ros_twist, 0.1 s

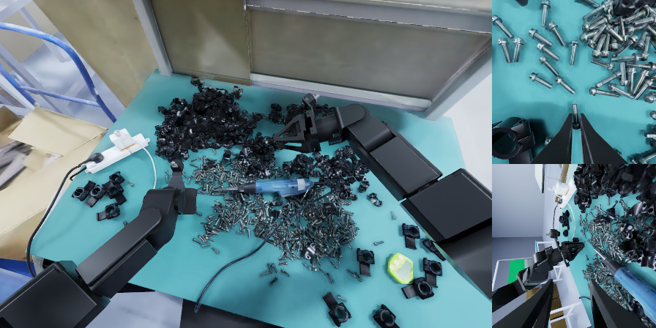R 540 -61 181, -3 92 -39, 15 -38 -91, 38. L 442 201 19, 37 -1 -93, 0 -100 1, 8. Base. Camera 218 25 629, 50 0 -87, 0 -100 0

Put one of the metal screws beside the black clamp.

right_twist: {linear: {x: 0.000, y: 0.000, z: 0.000}, angular: {x: 0.00, y: 0.00, z: 0.00}}
right_gripper: {position: 0.039}
left_twist: {linear: {x: 0.011, y: 0.066, z: 0.106}, angular: {x: 0.00, y: -0.12, z: 0.11}}
left_gripper: {position: 0.000}
cmd_vel: {linear: {x: 0.000, y: 0.000}, angular: {z: 0.00}}
